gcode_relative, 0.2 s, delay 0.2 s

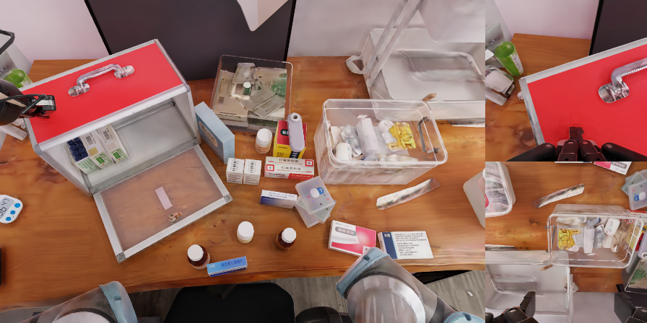R 372 -436 422, 49 -2 -87, 0 100 -2, 88. L 440 382 264, 48 7 -88, 13 -99 -1, 0. Camera 79 -3 753, 45 -3 -89, -3 -100 2

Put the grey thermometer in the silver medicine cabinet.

T1 G91 G1 X19.8 Y7.3 Z-21.8 A-0.5 B1.0 C-1.1 S87.6
T2 G91 G1 X0.3 Y0.0 Z0.3 A0.0 B0.0 C0.0 S0.0
